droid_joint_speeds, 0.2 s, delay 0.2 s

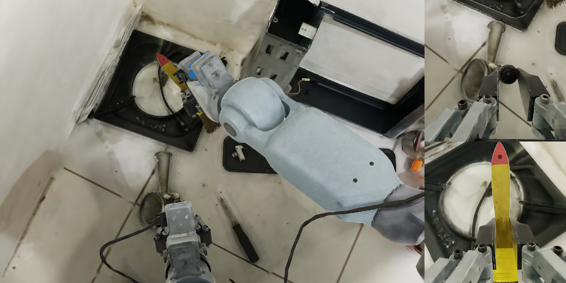R joints -33 82 -30 60 38 -36 7, 533 89 65, 44 36 -83, 62 -78 -1, 15. L joints 77 -63 24 -103 -45 5 -62, 297 106 106, 67 11 -73, 15 -99 -1, 19. Camera 107 50 1188, 27 -1 -96, -2 -100 0

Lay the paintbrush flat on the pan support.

[0.11, 0.02, -0.27, -0.21, 0.20, 0.20, 0.03, 1.00, -0.01, 0.08, 0.05, -0.04, 0.00, 0.05, 0.13, 1.00]
